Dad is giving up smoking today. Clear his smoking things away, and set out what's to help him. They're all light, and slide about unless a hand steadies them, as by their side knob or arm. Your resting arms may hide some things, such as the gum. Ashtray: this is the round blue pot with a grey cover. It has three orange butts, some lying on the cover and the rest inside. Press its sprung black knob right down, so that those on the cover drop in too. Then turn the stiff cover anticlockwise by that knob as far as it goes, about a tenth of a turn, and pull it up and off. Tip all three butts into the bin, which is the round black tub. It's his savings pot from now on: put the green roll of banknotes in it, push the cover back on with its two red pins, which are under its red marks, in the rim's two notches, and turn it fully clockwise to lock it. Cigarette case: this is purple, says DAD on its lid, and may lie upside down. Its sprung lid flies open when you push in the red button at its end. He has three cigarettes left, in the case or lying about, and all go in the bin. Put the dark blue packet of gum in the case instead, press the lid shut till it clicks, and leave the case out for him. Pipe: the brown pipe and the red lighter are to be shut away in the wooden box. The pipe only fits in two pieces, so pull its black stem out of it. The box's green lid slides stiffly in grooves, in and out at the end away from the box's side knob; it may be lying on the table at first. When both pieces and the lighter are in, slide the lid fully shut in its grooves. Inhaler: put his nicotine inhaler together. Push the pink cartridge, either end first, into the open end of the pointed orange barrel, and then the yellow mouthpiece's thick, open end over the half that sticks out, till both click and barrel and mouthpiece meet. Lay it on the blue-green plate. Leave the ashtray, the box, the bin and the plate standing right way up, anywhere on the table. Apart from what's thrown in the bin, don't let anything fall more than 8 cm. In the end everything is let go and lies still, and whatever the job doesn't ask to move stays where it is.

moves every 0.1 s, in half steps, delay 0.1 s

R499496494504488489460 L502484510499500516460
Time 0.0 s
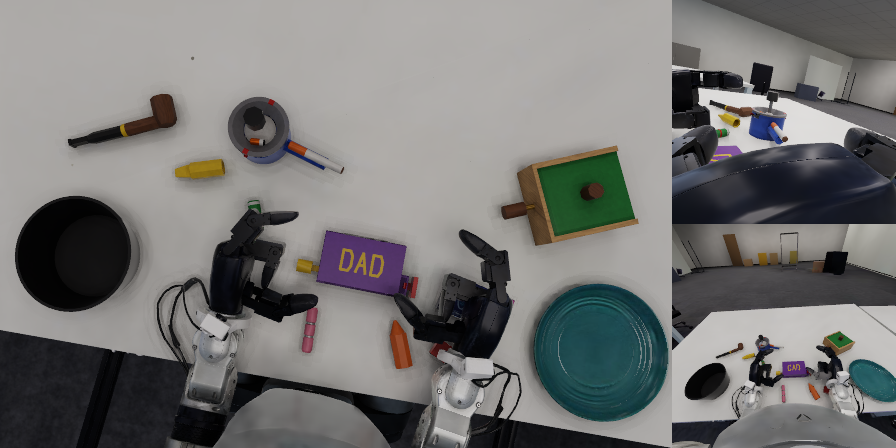C584 R528662256428480566569480569094e521667176 L489661258597477513479465591094e454663190

R496492489510478478460 L506468517501502533460
R495490487512470471460 L509458525501502545460
R495488485514470470473 L510460527502500547463
R497488484514470470484 L508470527500500547474
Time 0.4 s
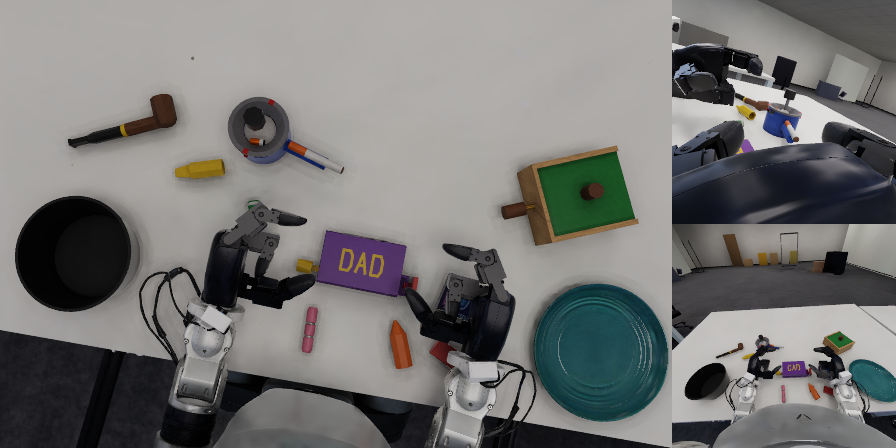C584 R527661254418488555556468576055e526667175 L490656261599496512488461591054e451663192

R497490484514470470493 L505480525500500547485
R499492486514468468500 L506490527498500547494
R501494485514468468500 L506498527500500547500
R501496485514470468500 L506502527498498547500
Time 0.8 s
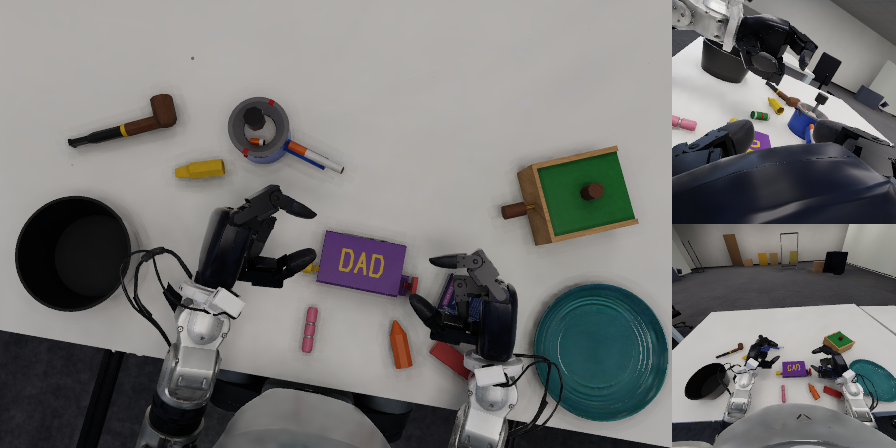C584 R526659251407501537532454583045e534666176 L491653265597524510501458591035e448664200

R501498484514470470500 L503504526500498547500
R501498484514470470500 L502502528500498547500
R503496485516470470500 L502502528500498547500
R503496485516470470500 L502500530500498547500
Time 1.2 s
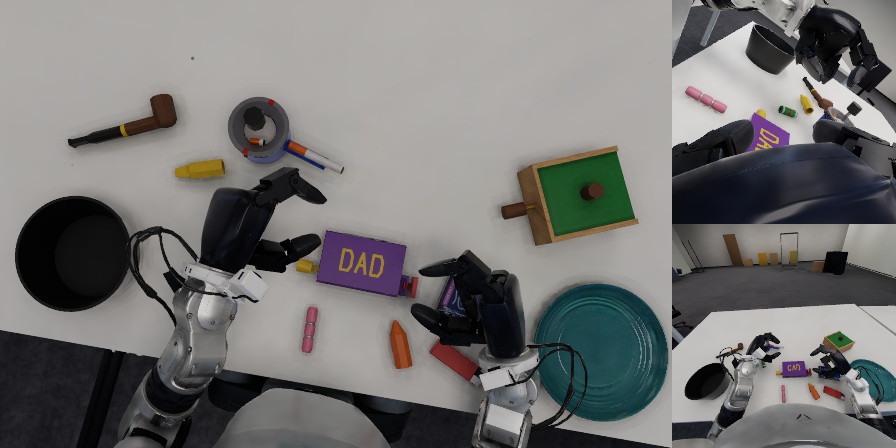C584 R525659248403517518506443582045e541665179 L493653269586550508514460591035e445662211

R503496485514470470500 L500502529500496547500
R501496485514470470500 L498502531500496547500
R501496485514470470500 L499504533500494547500
R501496485514470470500 L499502533500494547500
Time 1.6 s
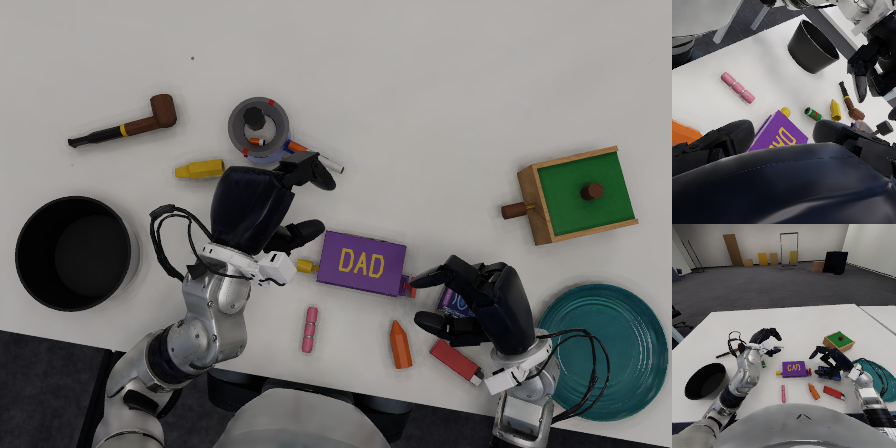C584 R524659246406534501479438576045e547663182 L495652273569572507527465590035e444656225

R503496485514470470500 L497502533502494547500
R503494487514470470500 L497500535502494547500
R503494487514472470500 L497498535501494545500
R503494487514472470500 L498494537503494544500
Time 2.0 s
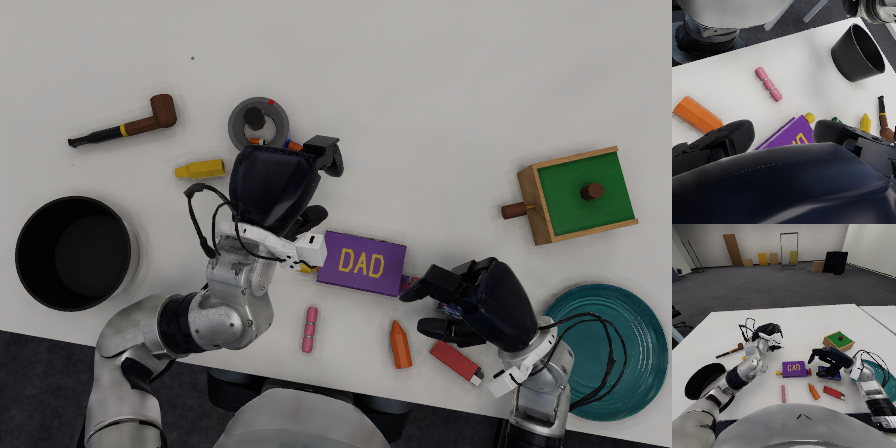C584 R523660243416552487453439564045e551660187 L496653277545589506537475589035e446647236

R503494487514472470500 L498494537504494546500
R503492487516470470500 L498502537506496546500
R503492487514470470500 L498512537506494546500
R504492489514470470500 L500534537505496544500
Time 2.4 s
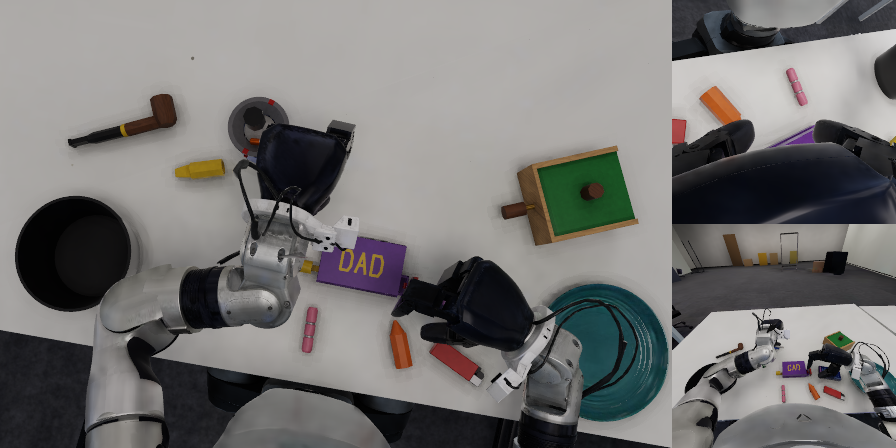C584 R522660240431569476430446547045e555657191 L497655282518598506544486589035e450639243

R502494489514472470500 L502548540505496544500
R502492489515474472500 L502560540507496542500
R502492489515474474500 L500560541509498541500
R503492495512482481500 L499542535509498531500
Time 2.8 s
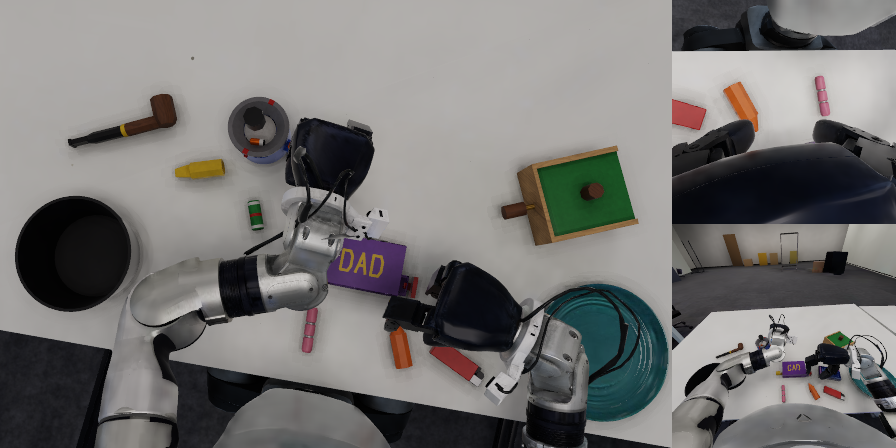C584 R521660237450582471414458529045e557654195 L499667285491599506547499588035e457639244

R503494493512480479500 L496514528508496517500
R502496491513476475500 L496492521507496505500
R502510491514472470500 L497482517506496499500
R502526489514472470500 L501480514505496497500
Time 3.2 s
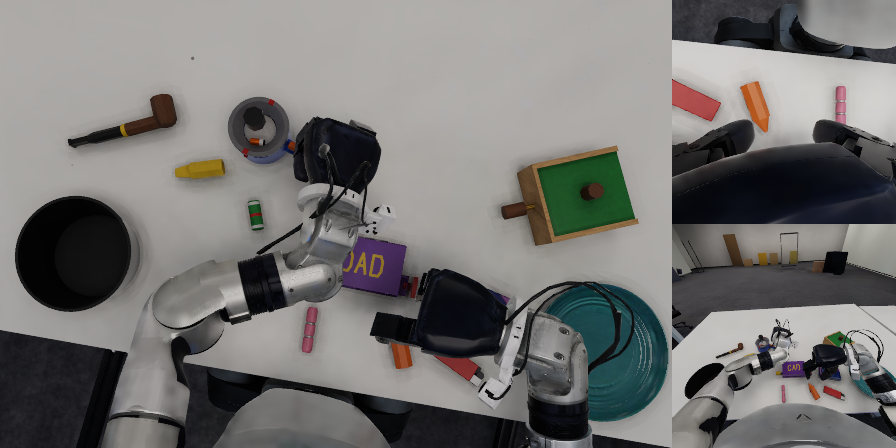C584 R520660235468590470405470512045e558652198 L498673287480598507547504588035e461640244

R502542491515474472500 L501480514505496497500
R503546495513478475500 L501480514505496497500
R504540499512482479500 L500486510
R505522503507490486500 L499490506
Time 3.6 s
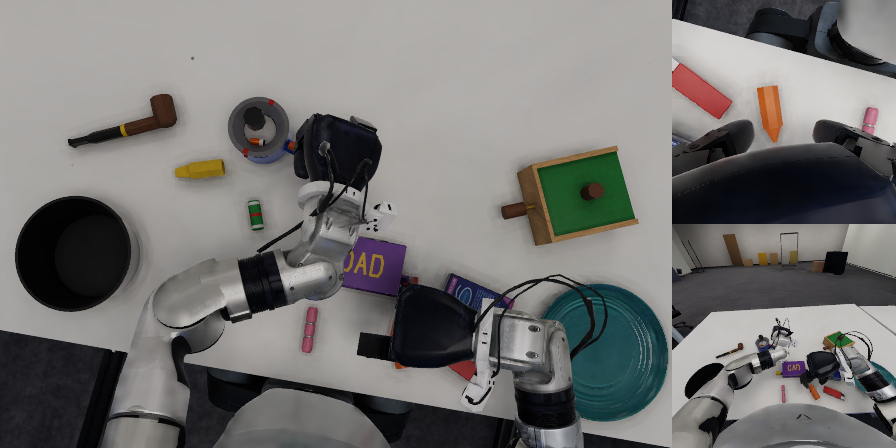C584 R519668232488595472401485494045e557653200 L498671288480598508547502588035e462640244

R505516503506494491500 L501494504
R505516505506494491500 L501496504
R503516505507494492500
R505516503505496493500
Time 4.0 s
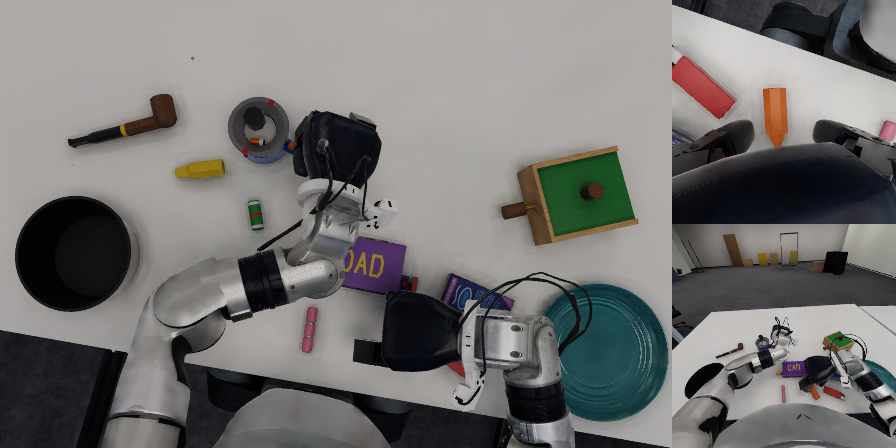C584 R519672231496597475401493486045e555654201 L498670289481598509546501589035e462639244

R503512505505496493500
R505512503505496493500
R505512503505496493500
R503508505505498495500
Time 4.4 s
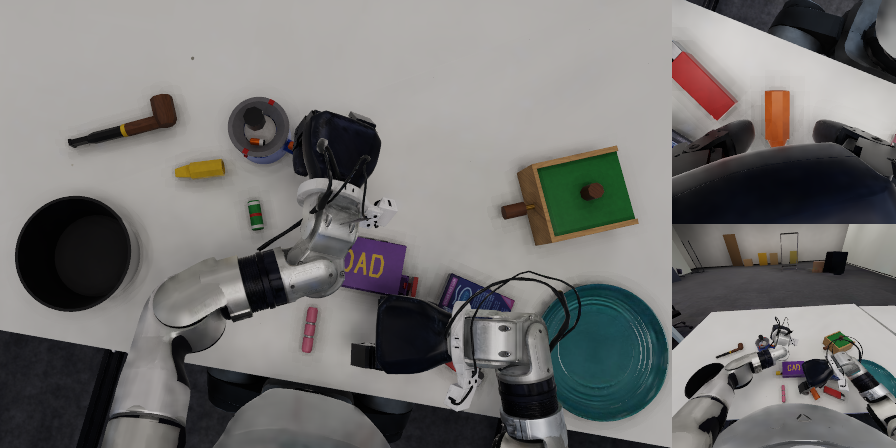C584 R519675231502597477402498481045e554655202 L498670289481598509546501589035e462639244

R503504505
R504500507
R506496507
R506496507
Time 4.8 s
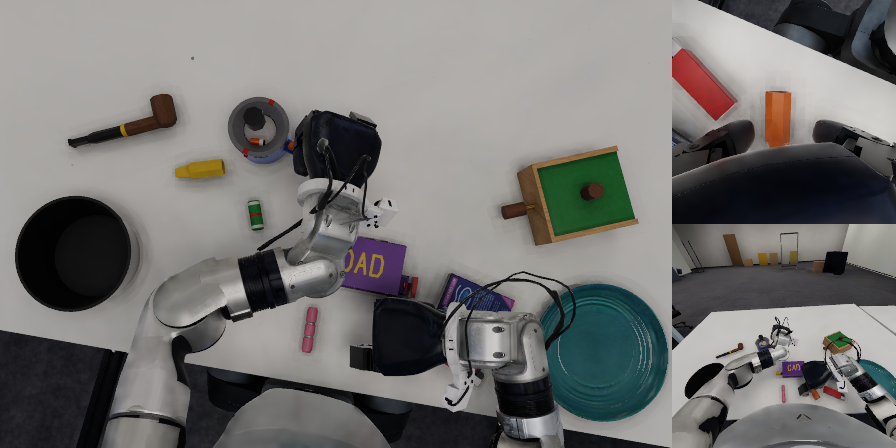C584 R519677230505598478402500479045e554655202 L498670289481598509546501589035e462639244

R504494507
R504494507
R504494507
R503496505
R503496504
hold
